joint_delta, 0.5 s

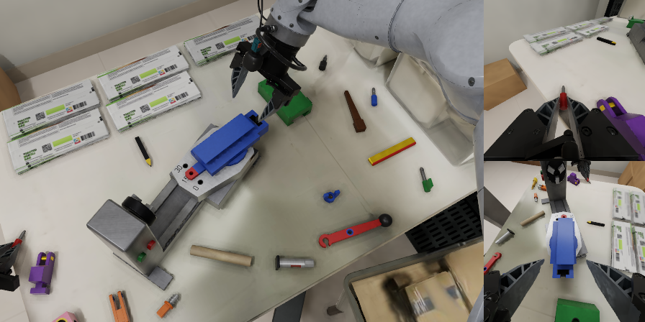R joints 6 -57 -38 -46 57 -17 75, 510 -198 164, -10 51 -86, 97 23 2, 72. L joints 27 -31 16 -61 -74 -8 -28, 515 320 12, 59 -49 -64, -64 -77 0, 12. Camera 117 23 809, 41 -21 -89, -47 -89 0

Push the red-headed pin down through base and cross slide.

R501500501499501499502499 L403563506369604582511488
